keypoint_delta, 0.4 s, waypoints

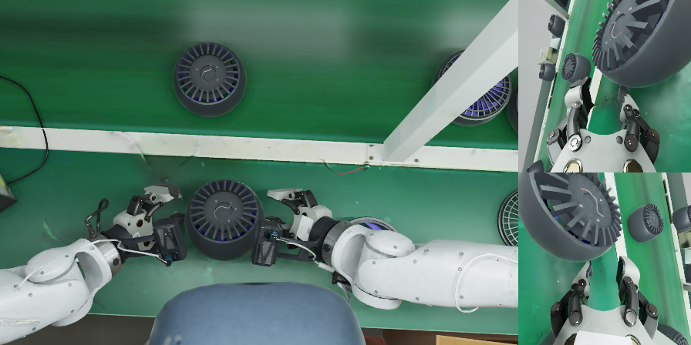R 25 1199 132, -67 59 45, 19 -45 87, 45. L -144 1197 134, 66 49 57, 23 59 -77, 45. Camera 1288, 0 99 16, 100 0 0

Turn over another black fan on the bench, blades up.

R504481509473479457485513476 L503471500520495463504526486
